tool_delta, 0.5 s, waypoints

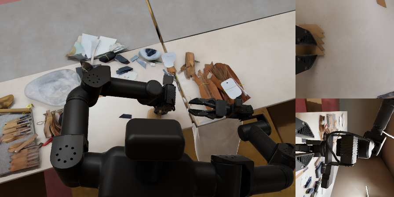R 218 1114 370, -100 0 10, 10 0 100, 33. L 85 1272 385, -10 100 0, 99 10 -10, 21. Camera 1295, 2 94 34, 100 -2 0

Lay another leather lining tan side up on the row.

R500500499500500500501 L498501504500500500490
